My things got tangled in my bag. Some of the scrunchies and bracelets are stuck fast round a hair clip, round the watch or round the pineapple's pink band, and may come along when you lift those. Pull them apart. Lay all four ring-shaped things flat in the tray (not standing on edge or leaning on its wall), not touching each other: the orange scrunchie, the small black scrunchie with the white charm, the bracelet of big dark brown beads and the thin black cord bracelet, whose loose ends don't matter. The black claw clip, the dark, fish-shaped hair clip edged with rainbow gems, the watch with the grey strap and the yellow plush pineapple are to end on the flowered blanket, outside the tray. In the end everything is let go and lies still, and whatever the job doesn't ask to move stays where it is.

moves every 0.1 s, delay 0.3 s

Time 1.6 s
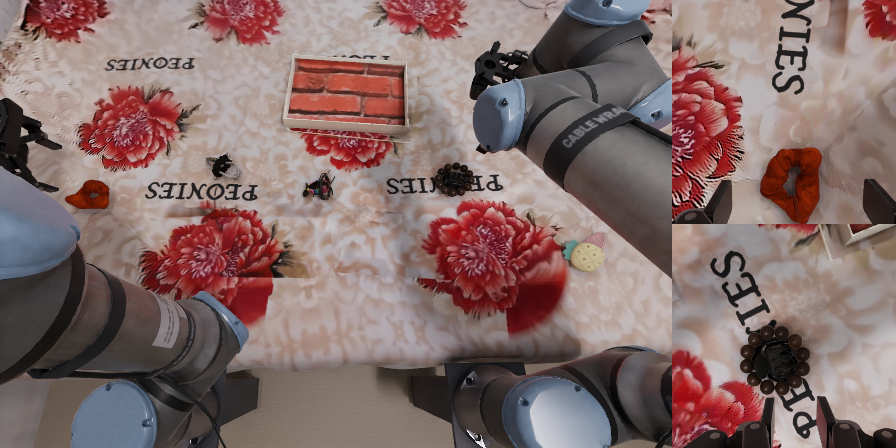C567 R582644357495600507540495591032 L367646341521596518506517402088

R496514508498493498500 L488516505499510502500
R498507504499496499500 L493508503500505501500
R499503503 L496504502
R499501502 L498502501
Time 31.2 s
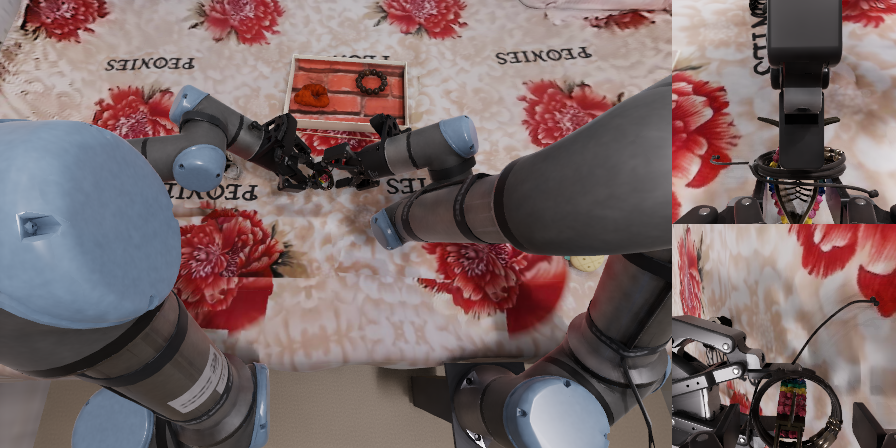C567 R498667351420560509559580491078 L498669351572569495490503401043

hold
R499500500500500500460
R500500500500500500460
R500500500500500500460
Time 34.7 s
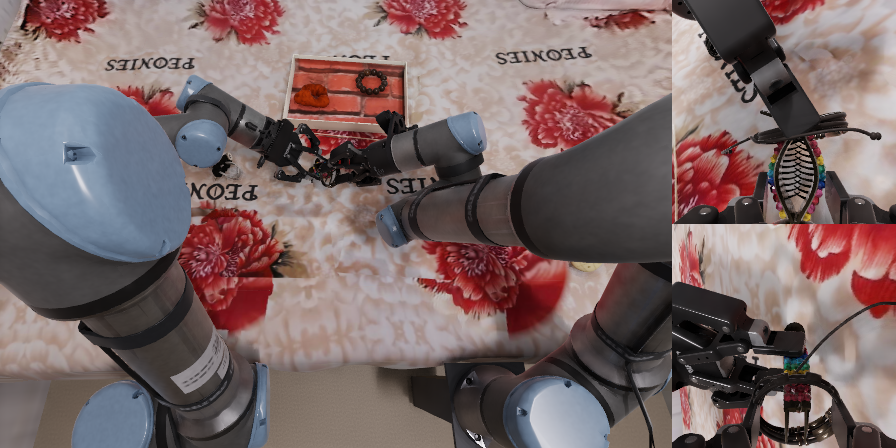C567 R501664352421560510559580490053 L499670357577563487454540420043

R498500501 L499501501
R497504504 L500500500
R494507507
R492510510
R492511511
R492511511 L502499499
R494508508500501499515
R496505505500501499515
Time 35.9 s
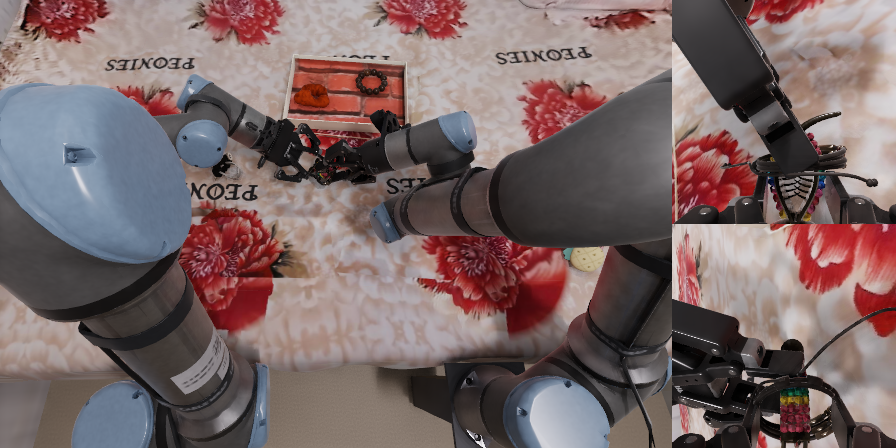C567 R499668355421560510559580490053 L499670357576563487454540421043

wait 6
R502497500502498499500 L499498501502498499490
R504493500504497498500 L499496503505496499490
R507487500509493496500 L500492505512491498490
R510480500514490494500 L499488507518486497490
R512477501520485493500 L499483510524482496490
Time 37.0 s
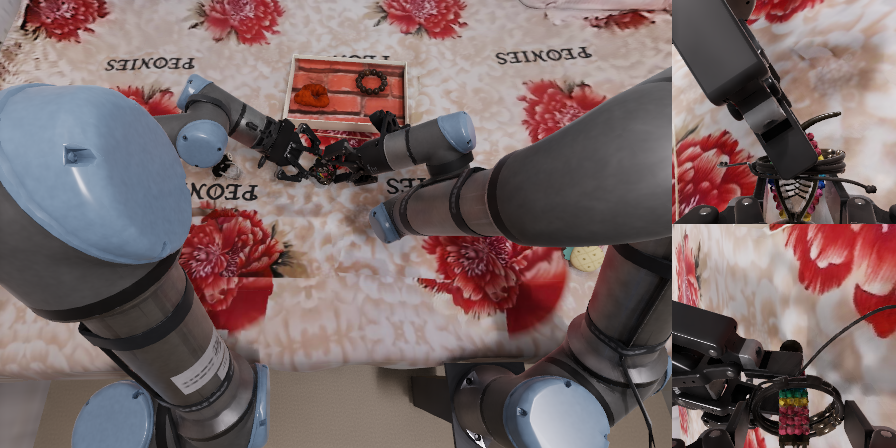C567 R499668355421560510559580491068 L500670357576564488454540421043

R513475502524482493500 L499480511528478496490
R511476506528479494472 L499477511531476495490
R509478508531477494472 L499475511532475495490
R507480511531477495472 L499475510532476495490
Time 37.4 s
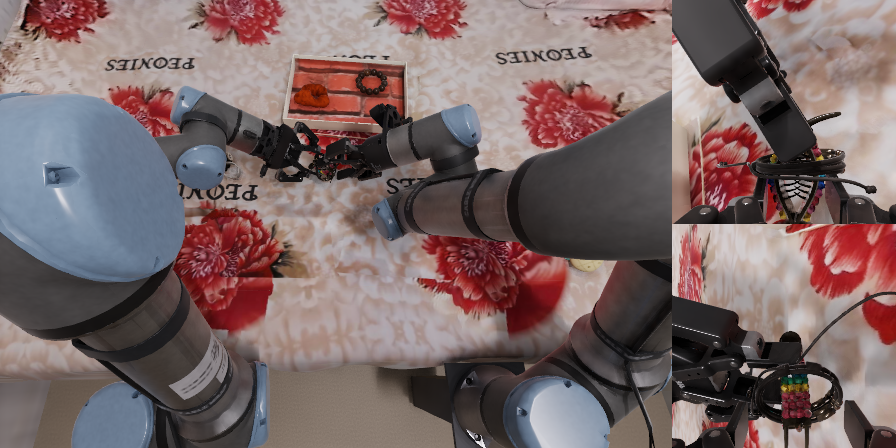C567 R501664355422562510563578504068 L500668359578563504463551423043

R505481512531478496490 L499476508531477495490
R504484511526481497486 L499479506527480496490
R503487510522485498500 L500482504523483497490
R502490507515490498500 L501486502517488497490
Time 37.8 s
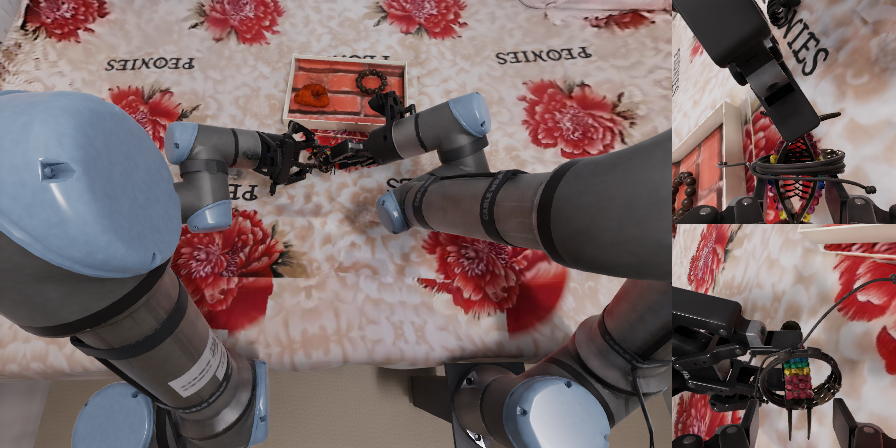C567 R503659356424564511563570534047 L499663363576556534478570432043

R501493505509494499500 L501491500510492498490
R500495503505496499460 L501496499505496499490
R500496503503498500460 L500499499502498499490
R500497502501499500460
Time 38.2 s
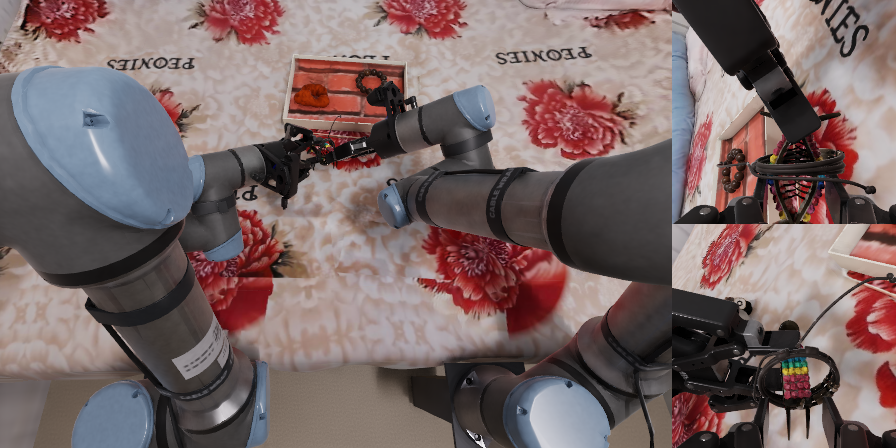C567 R504657358423563513559560554040 L499658365571545555489583446043

R500497502
R500497501500500500474
R500498501500500500486
R500498501501500500486
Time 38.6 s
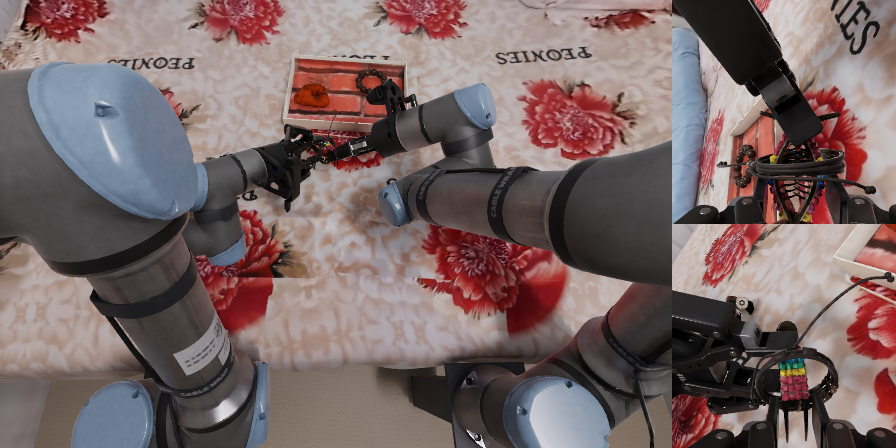C567 R504656359423563513558558557026 L499657365570543558491585448043

R500497501501500500486
R500497502
R500497502
R500497502
R500497502
R500497502
R500497502
R500497502
R500497502
R500497502
R500497502
R500497502
R500497502
R500498501 L500501499500500500533
R500499501 L500501499500500500533
L501501499499498502533
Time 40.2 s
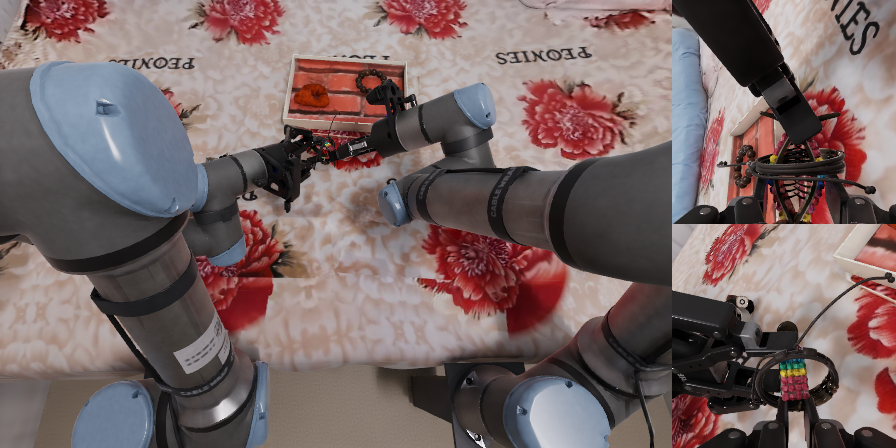C567 R504656359423563512557559557014 L499657365570542558491585448043

L502501500498496504533
L504501500495487512533
R500499500500500500487 L506500500492479519516
R500500500500500500486 L508500499489472525500
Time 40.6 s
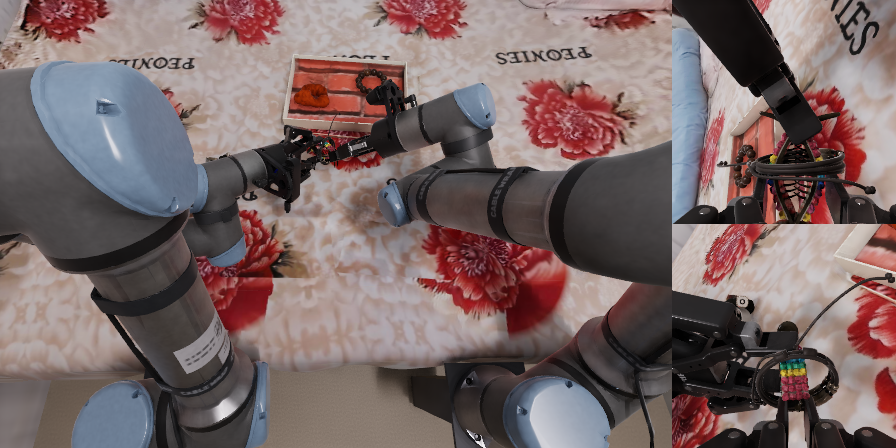C567 R504656359423563512557558557014 L499658364569543558491585448051

R500500500500500500487 L508499498488467528500
L506497498491473523500
L503496498494481516500
L501495498497489509460
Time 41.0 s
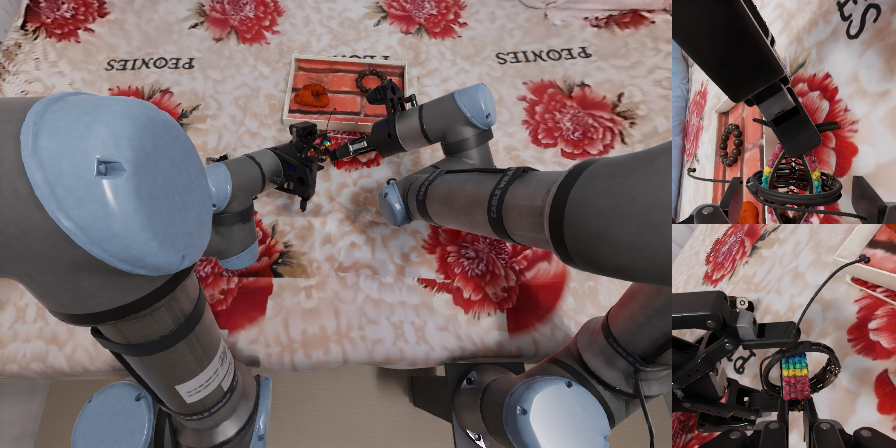C567 R504656359423563513558558557013 L501659365554555564488580441076

L501496499499495505460
L501497500500498502460
L501497500
L501498500500500500460
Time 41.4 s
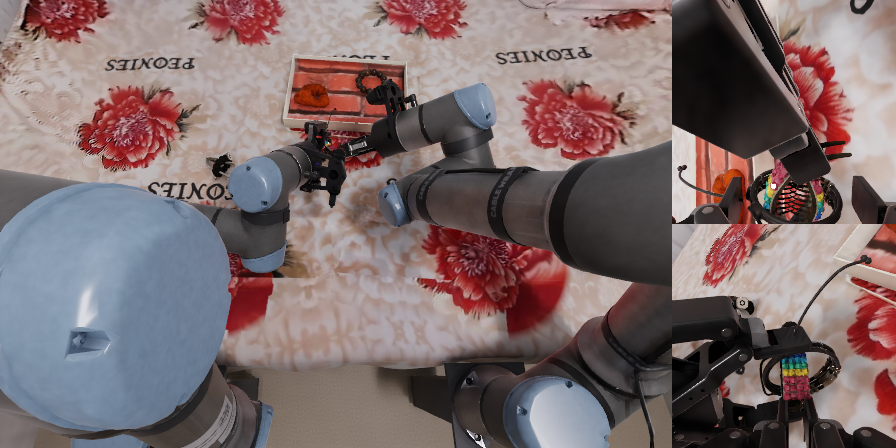C567 R504656359423563513557558558013 L502659364532566568488574433076

L500498500500500500460
L500498501500500500460
L500498501500500500460
L500498501
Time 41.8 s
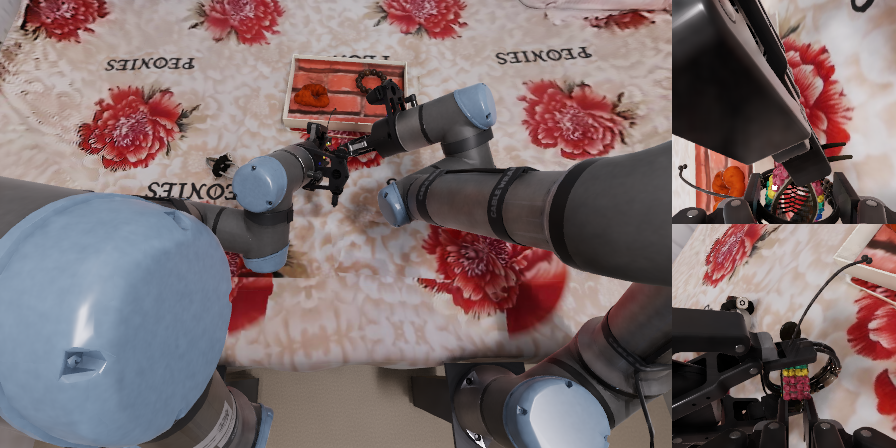C567 R504656359423563513557558558013 L502659364530567568488573433053

L500498501
L500498501
L500498500
hold
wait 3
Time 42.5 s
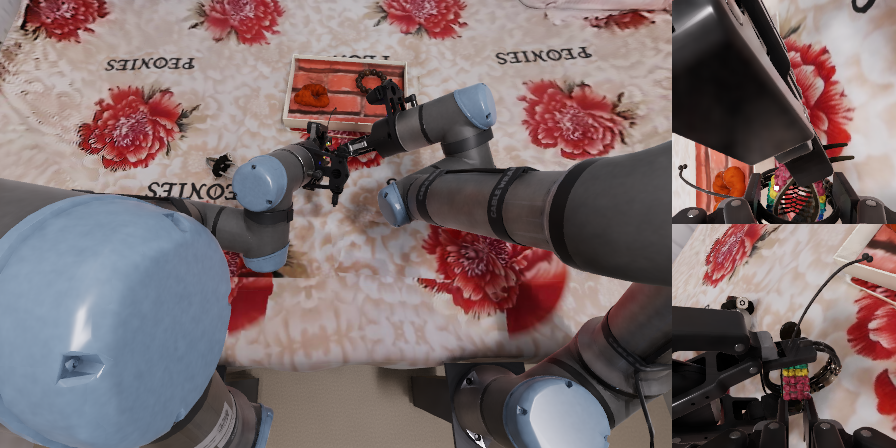C567 R504656359423563513558558558013 L502658364531567568488573433052

hold
R501500500 L499500500
R503499499 L498500501
R506499497 L496501502
R510498496 L494501503
R512497494 L492501504
R514497493 L491502505
R515496492 L490503505
R515495491 L489503506
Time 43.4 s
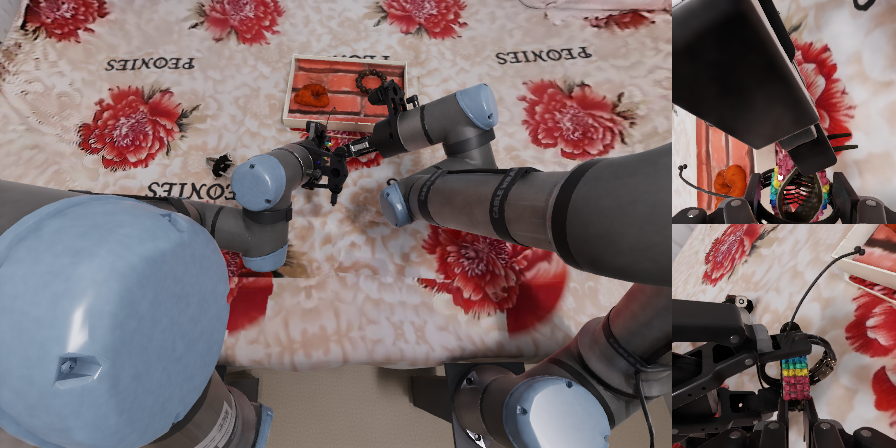C567 R505656358424563513558558557013 L501658365530567568488573433052

R517494490 L488504506
R518494489 L488505507
R517497488506496499490 L488502518499496497490
R516500488511492498490 L488499528498491493490
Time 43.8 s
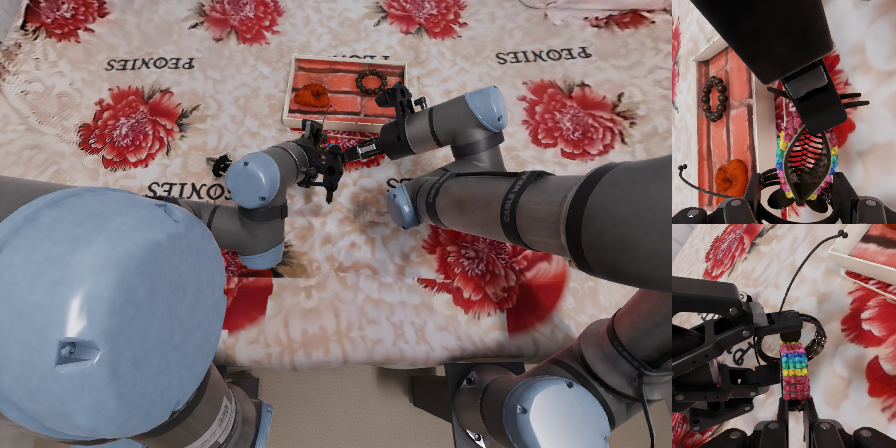C567 R509656356424563513558558557013 L499658366530567568488574433052

R516504487519486496490 L495496545496481484490
R517507485526481495490 L502494557493471476490
R519511484531478493490 L515495563491462469490
R520514483534475493490 L526496565490456464490
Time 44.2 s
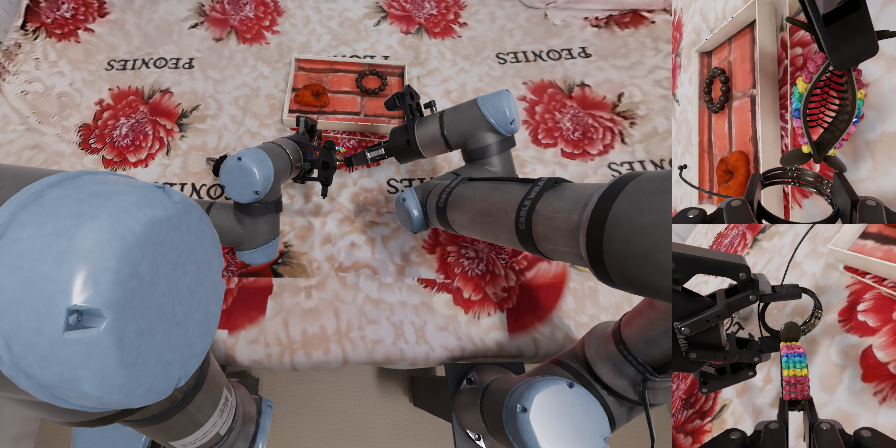C567 R513655354424563513556556561013 L496658370530566569492573433052

R519519484535475492490 L534498565489452460490
R519524485535475492490 L539499564489450459490
R516533488531478493490 L541499563489449458490
R514542491527480494490 L542499563489449457490
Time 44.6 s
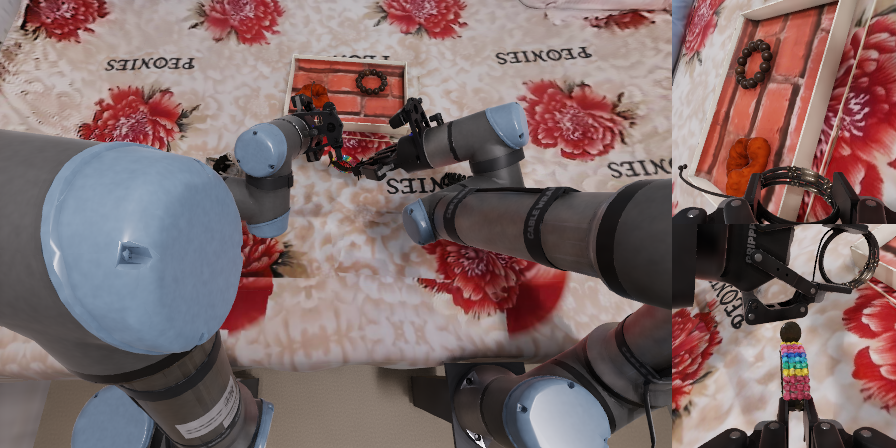C567 R517658350424564515546536581013 L498657384525565572529566431052

R510541494520485496490 L543501562489449457490
R507538496514489497490 L543503562489449457490
R504531497509494498490 L539517556490455462490
R502525498505497499490 L535532551491460467490
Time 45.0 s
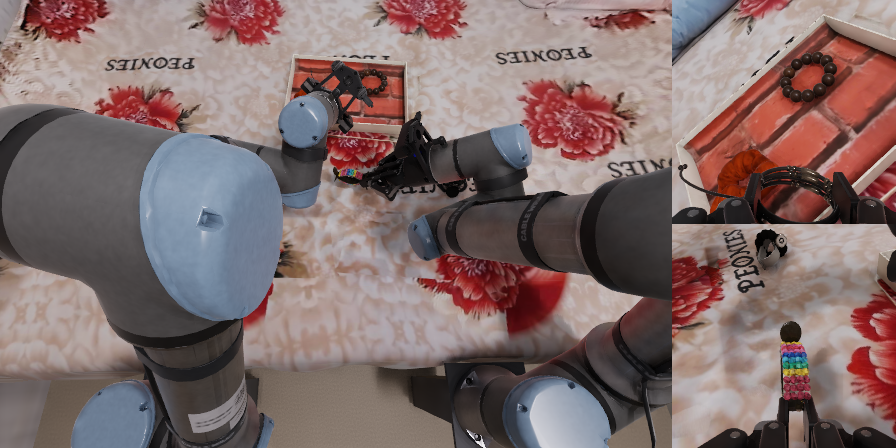C567 R521664347425564517532513594013 L506656398517564575570546445052

R501517499503498500490 L526547538494472477490
R501511500 L518558527496482486490
R500506500 L511556516498490492490
R500503500 L507550509499495496490
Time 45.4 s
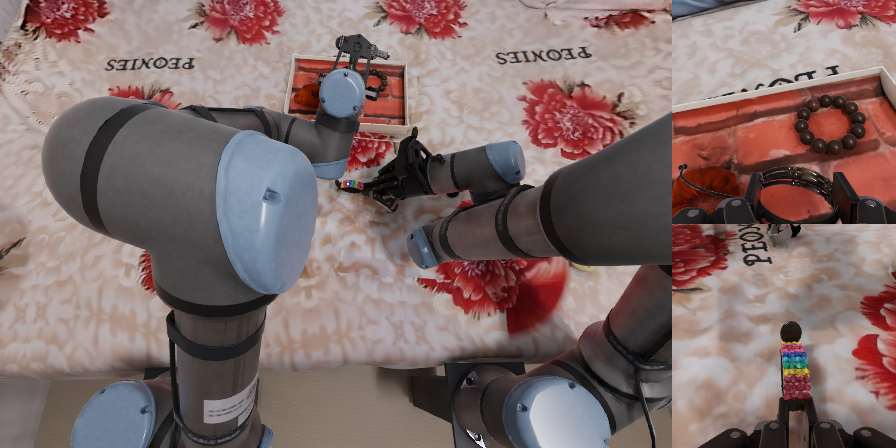C567 R522673346425564518524501597013 L517659414508567574598510480052

L504540503
L502532500
L501522499
L501515499
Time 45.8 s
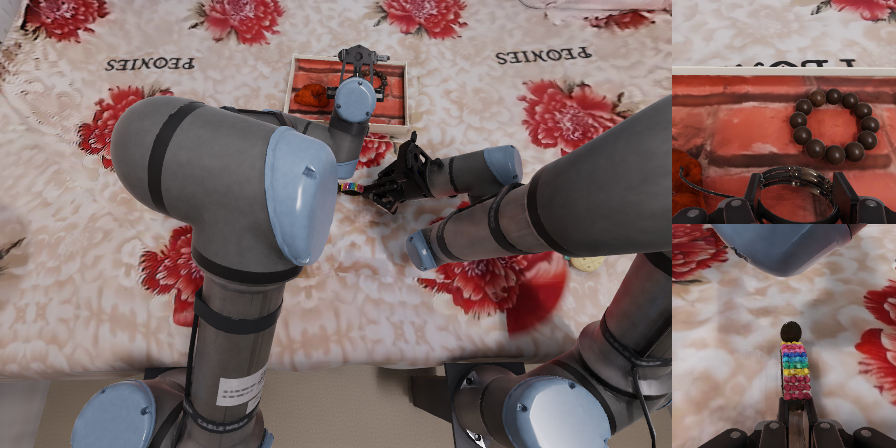C567 R523675346425564518523500597013 L520670419506568573600501492052

R500499500500500500527 L501510499499500500515
R500499500500500500527 L501510498499500501515
R500499500500500500527 L500509498498500501515
R500499500500500500527 L500509497498500501515
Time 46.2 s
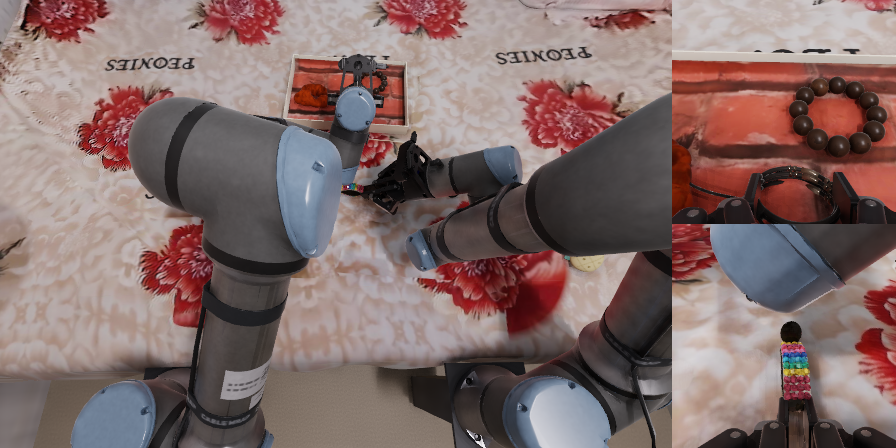C567 R522676346425564518523500597013 L521675420506567574600500493052

R500499500500500500517 L500509497498501501515
L501504499
L501504499
L501503499
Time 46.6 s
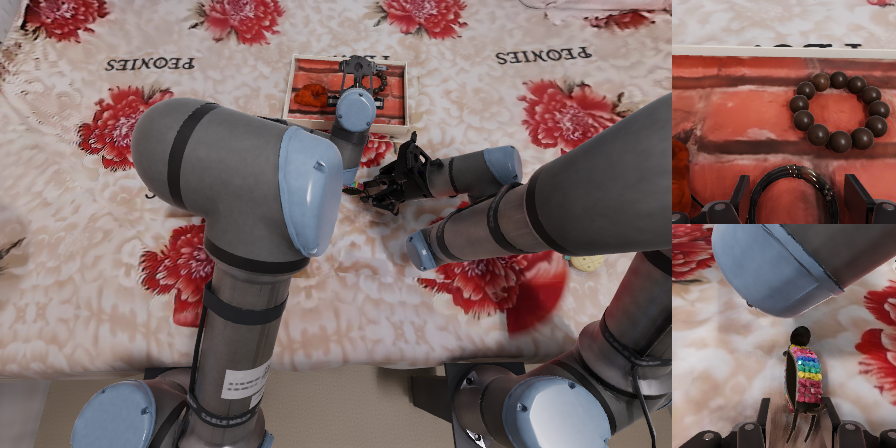C567 R522676346425564518523500597039 L521677419505568573600500493067

L500503499
L500503499
L500503499
L500503499
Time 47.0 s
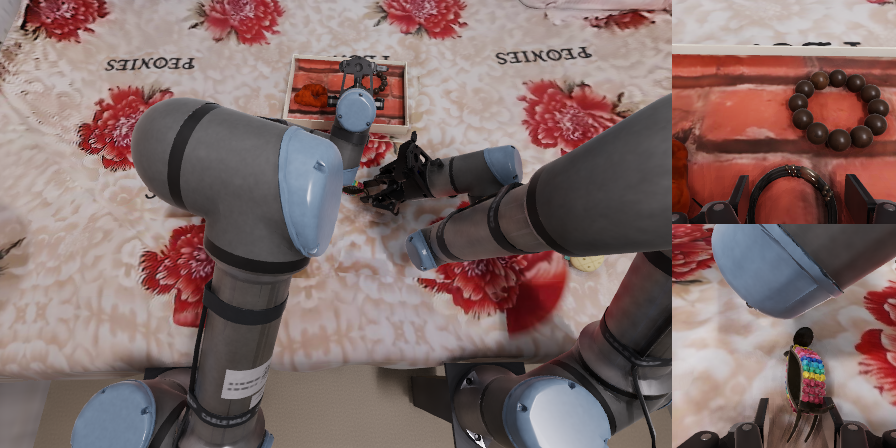C567 R522675346425564518523500597040 L521677419505568573600500492067

L500503499
L500503500
L500503500
L500502500
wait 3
R504497499500500500540 L500489498500501500500
R507494498500500500540 L500477496499503501500
R512490497500500500540 L497452489498507503500
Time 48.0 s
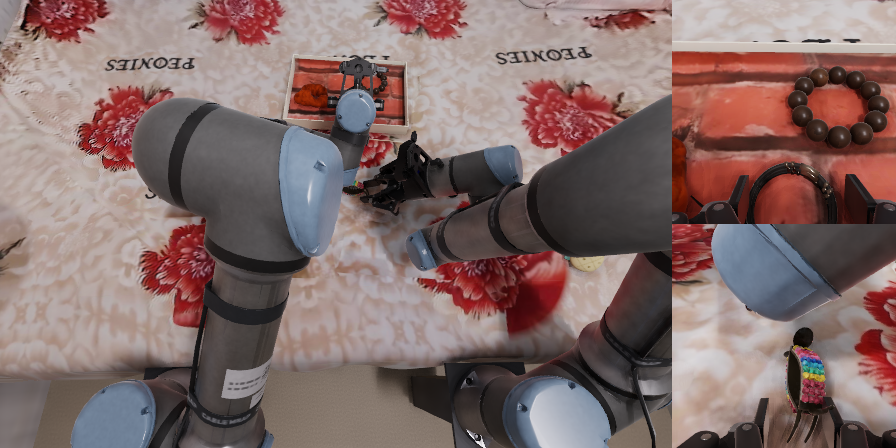C567 R522675346425564518523500597040 L521678419505568573600500492067

R515487496500500500540 L494430485497511505500
R516482497500500500526 L473430474495522509500
R515479498500500500511 L454436465492532513500
R512471501 L434456457490540517488
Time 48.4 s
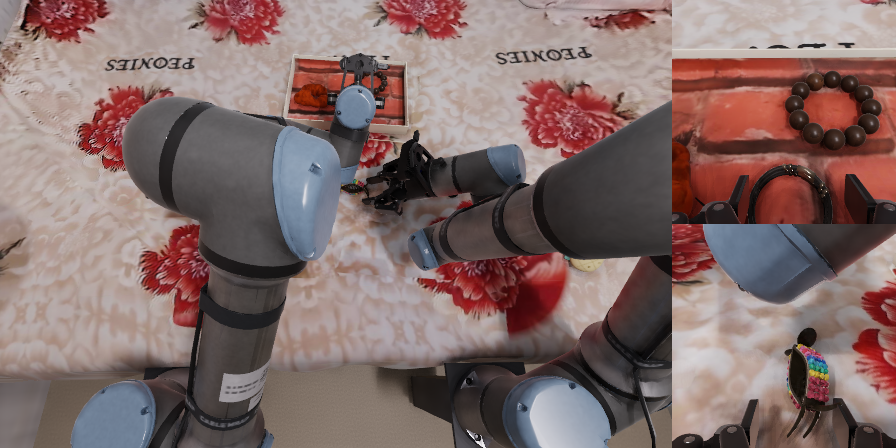C567 R524674346425564518523500597062 L521673418507569572599501489067

R509465504 L420473452489546519488
R507460507 L411486449488549520488
R505456510 L407493447488551520490
R504456510 L404497447488552520495
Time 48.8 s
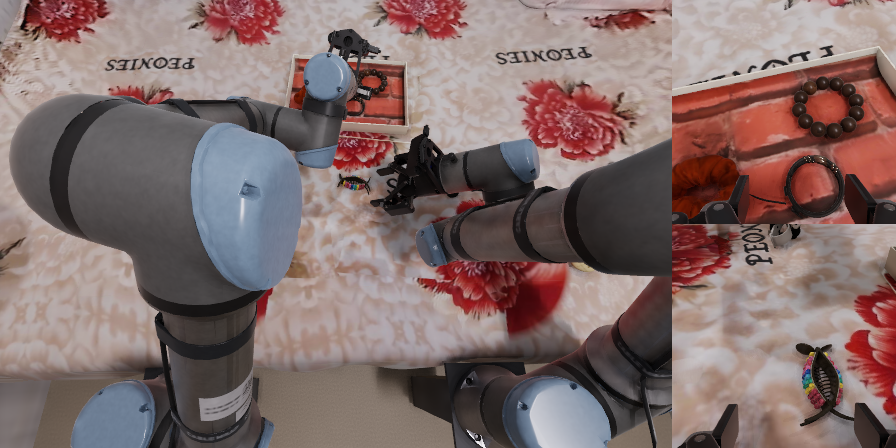C567 R527670346425564518523500597080 L514659412514574566595508471067

R504457510 L403498447487552520500
R503462509 L402499447487552521500
R503466508 L402499446487552521500
R502474506 L402500446487552521500
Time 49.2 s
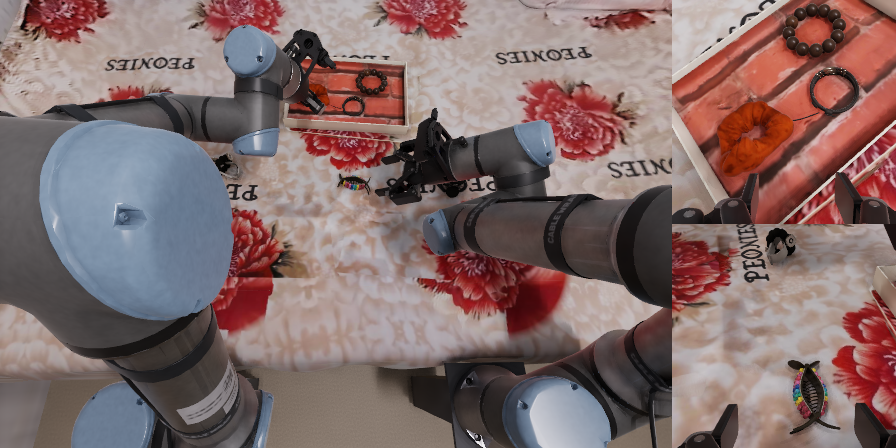C567 R529659348425564518523500597080 L489657398525585547568519430055

R501480504 L401500446487552521500
R501487503 L402499448487551520500
R500492502 L403498449487551520500
R500495501 L413498455488545518500
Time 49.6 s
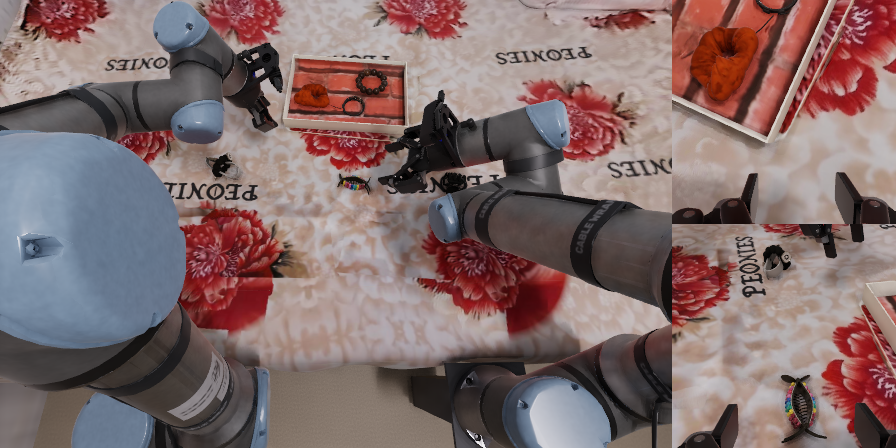C567 R530651350425564518523500597080 L465657385525594526528518406056

R500497500 L422498460489541516500
L440498469492531513500
L454498477494524510500
L470497485496515506500
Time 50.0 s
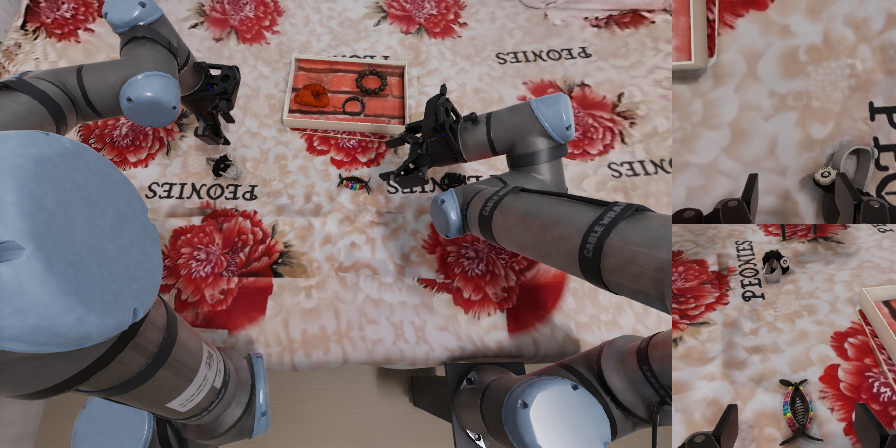C567 R530649350425564518523500597080 L445658375516598509489510401056

L482497491498509504500
L490498496499505502500
L495498498
L497498500
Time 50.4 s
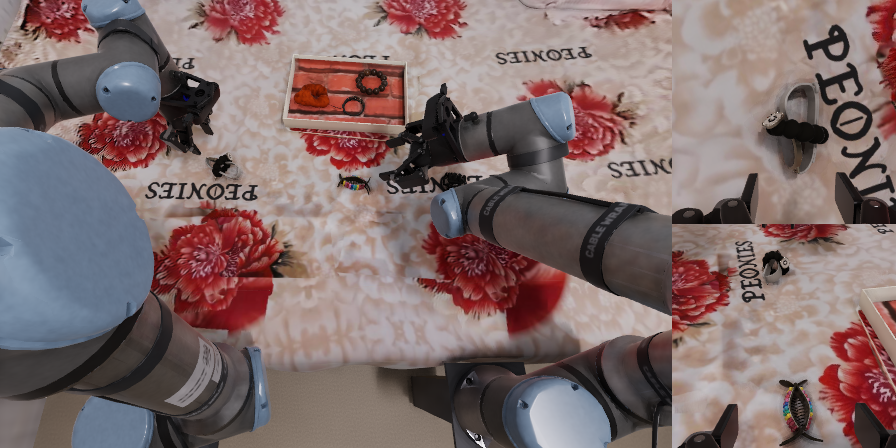C567 R530649350425564518523500597080 L431658367507600499464501407056

L498498500
L499498500
L499498500
L499503499506499498494
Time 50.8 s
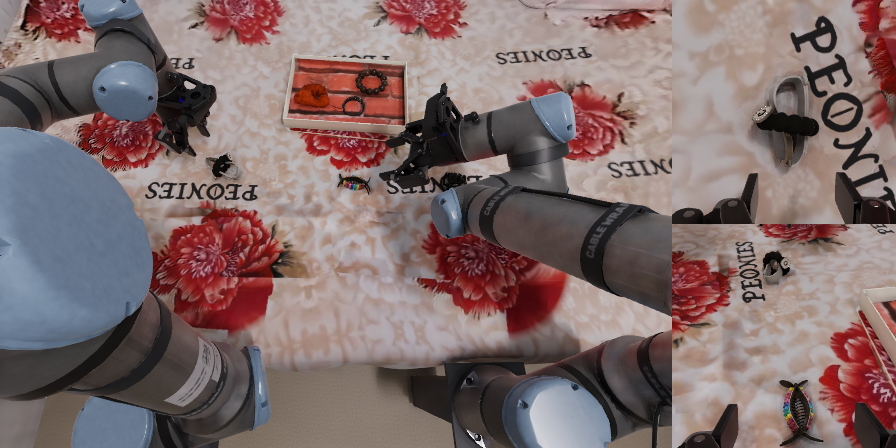C567 R530649350425564518523500597080 L429658366505600497460500408056

L499508497512499495494
L499516494521498491494
L500523491528498488490
L501531493529498488500
L503537496528498488500
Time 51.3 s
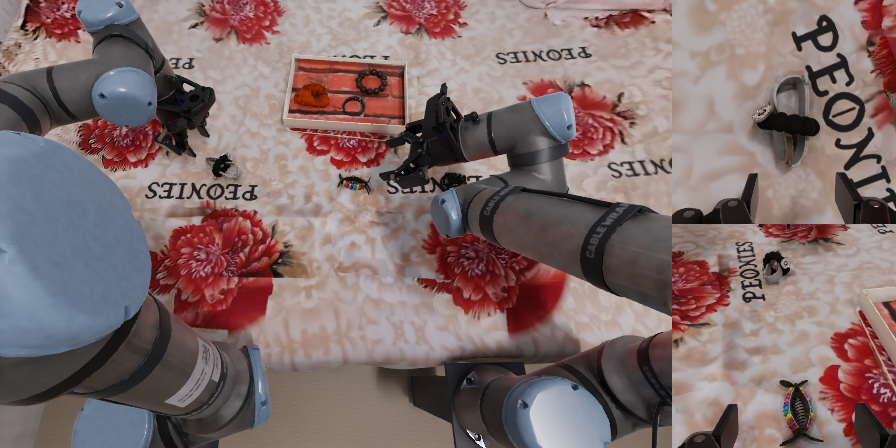C567 R530649350425564518523500597080 L429659366507600501460504408054

L505538501520499492500
L506538505513500495500
L506533506507500497500
L506528507503500499500
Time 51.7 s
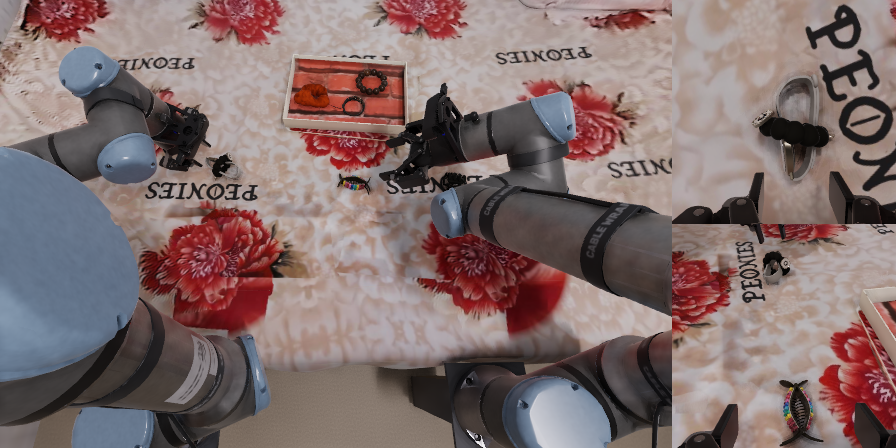C567 R530649350425564518523500597080 L429665364516596521463526411048

L504519505
L503512503
L502507502500500500460
L501504501500500500460
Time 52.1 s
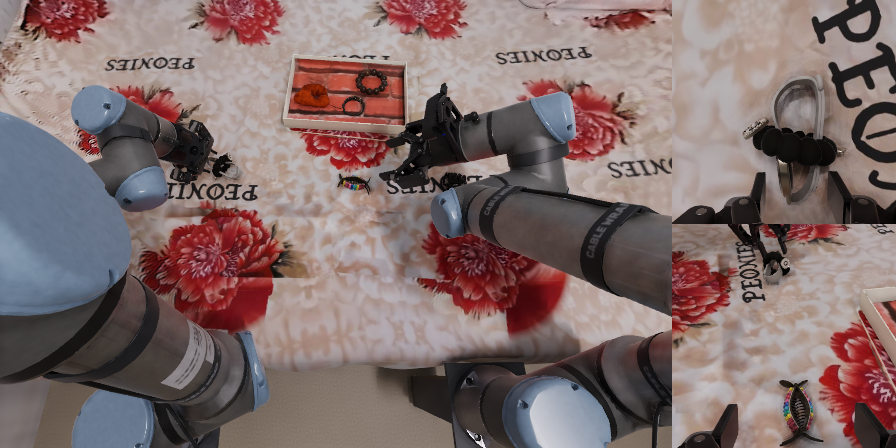C567 R530649350425564518523500597080 L430674366519593532465537414046

L501502500500500500460
hold
L501501500500500500464
L501501500500500500479
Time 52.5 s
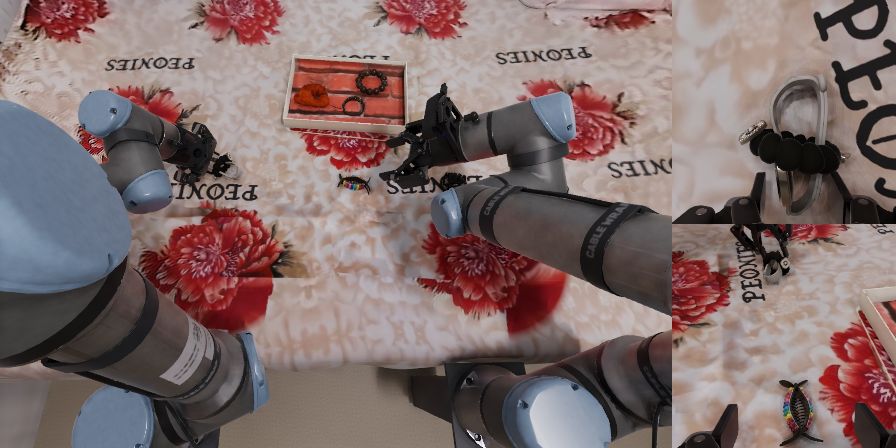C567 R530649350425564518523500597080 L430676366519593532465537414046

L501500500500500500481
L501500500500500500481
L501500500500500500481
hold
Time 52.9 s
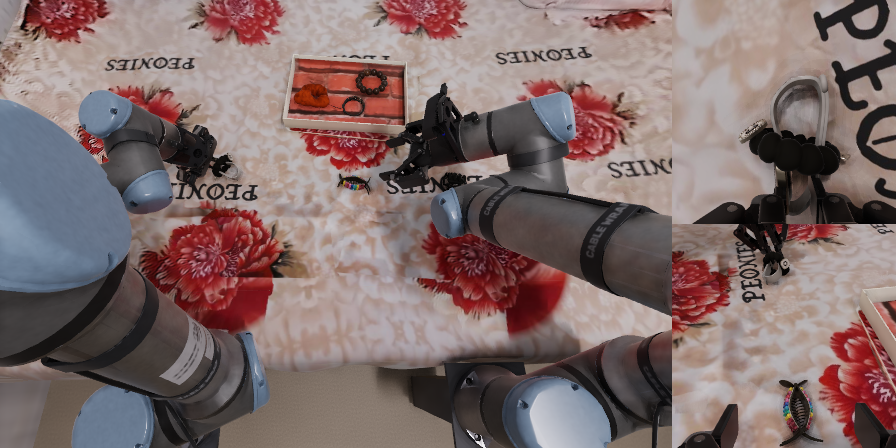C567 R530649350425564518523500597080 L430676366519593532465537414019

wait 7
R491499503495506501500 L500493500499500498490
R481497505490512503500 L500485500498500496490
R461495510480523507500 L505469500493500489490
R445492514472533511500 L510454501489500483490
R431490517465540514500 L527454502484500474490
R423489519461545516500 L543458503479499467490
R418488520458548517500 L557466503476499463490
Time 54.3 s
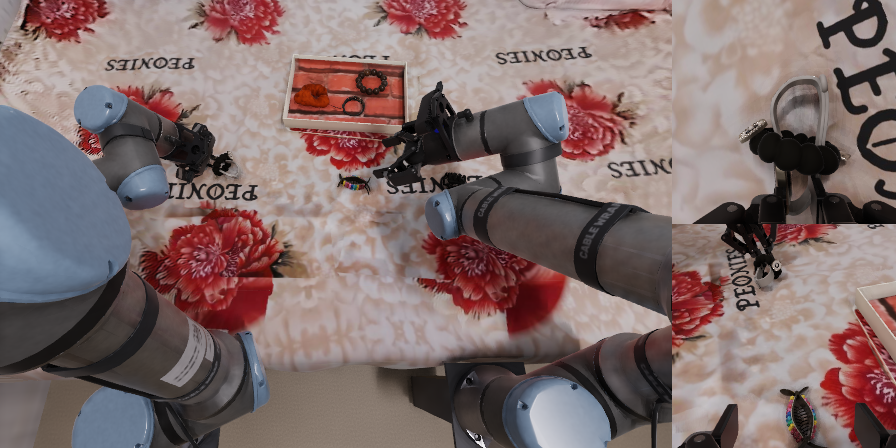C567 R525648351425563520532508594080 L431673366523593530466536413019

R415487520457550517500 L566472504474499460490
R415487520457550517500 L566478504475499461490
R415487520457550517500 L565481505476499463490
R422488518461546516500 L556484505479499468490
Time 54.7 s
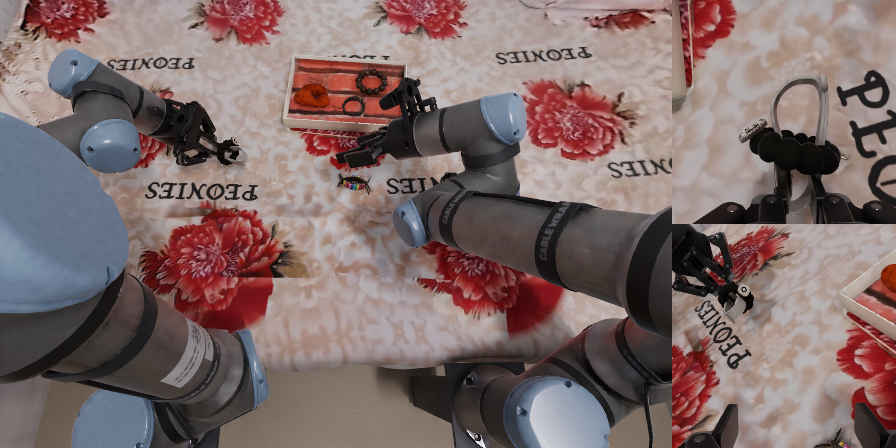C567 R511646355426562526556535575080 L439664367542589518473531409019

R430490516465541514500 L548487505482500473490
R446493511473532511500 L536490504487500479490
R459495508479524508500 L527493503490500484490
R474497505487515505500 L517495502494500490490
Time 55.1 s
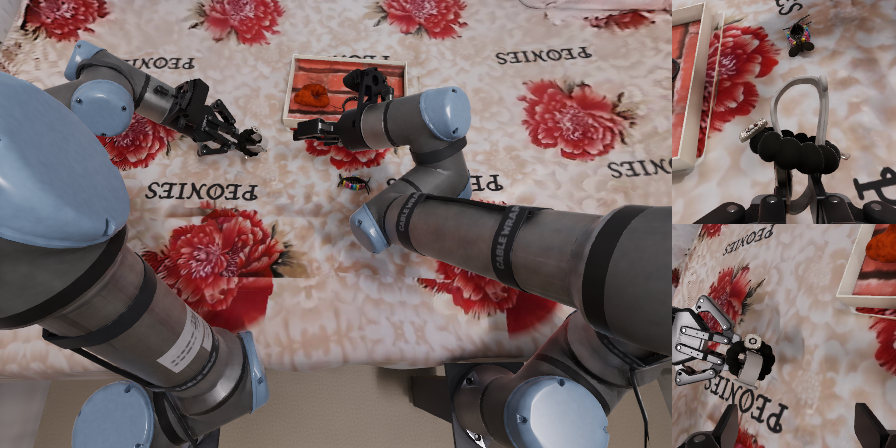C567 R488643361431563535572565524080 L456659368571571499482517403019

R485498503492509503500 L510497501496500494490
R492499501496505501500 L505498501498500497490
R496500501498502500500 L503499501
hold
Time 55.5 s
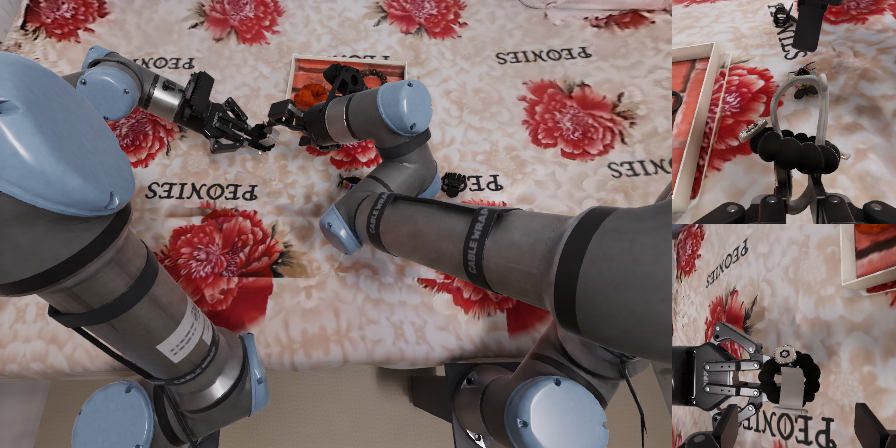C567 R478641363434565537569572496080 L463657368580560494484511402019

hold
hold
hold
hold
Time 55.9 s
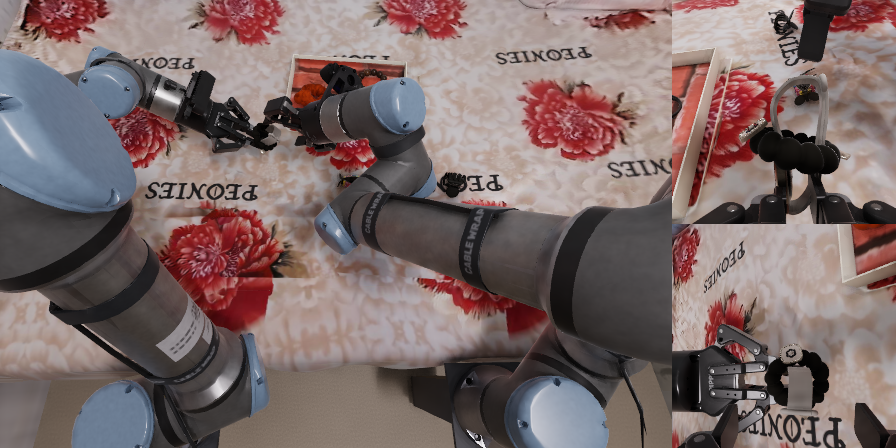C567 R476641364435566538568573491080 L464657368581558493484509402019

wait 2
R495507501498506502500
R491513503496512504500
R483522509496514505500
R477529513496514504500
R474531516497511503500
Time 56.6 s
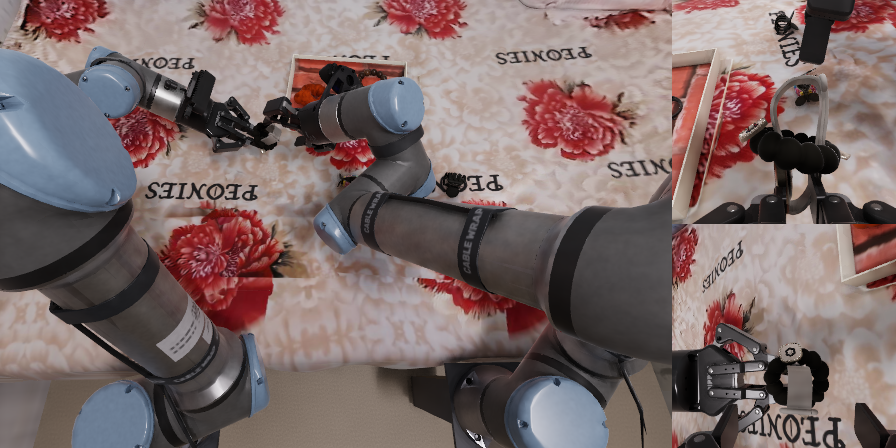C567 R476641364435566538568573490080 L464657369581558493484509402019

R473530518498507502500
R476525516499504502500
R481520513
R487513509
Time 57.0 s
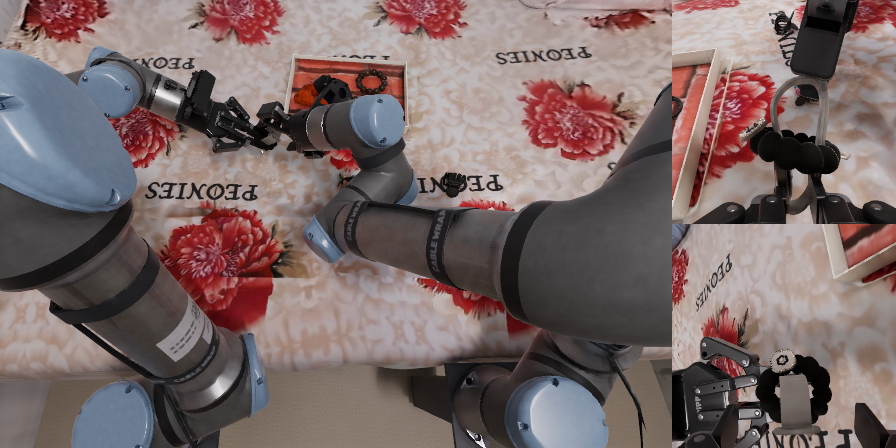C567 R471648366437565543564574480080 L464657369581558493484509402019

R492508506
R496504503500500500460
R498502502500500500460
R499500501500500500460
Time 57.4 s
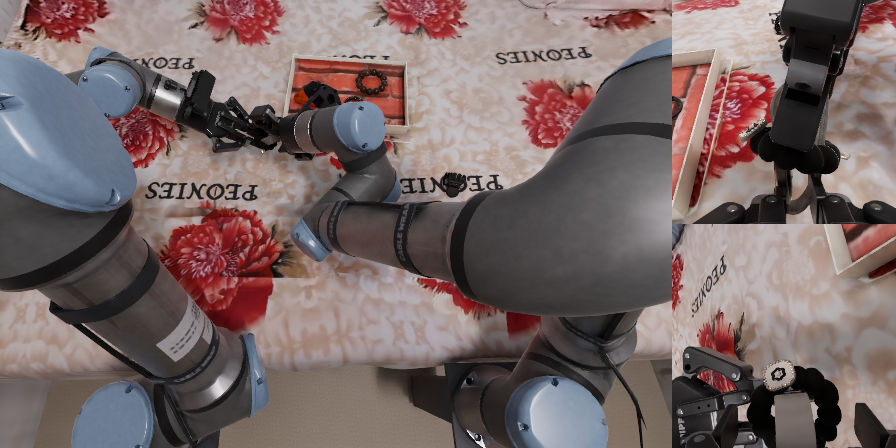C567 R466653369438565544563575478080 L464657369581558493484509402019

hold
R500500500500500500460
R500500500500500500460
R500500500500500500460
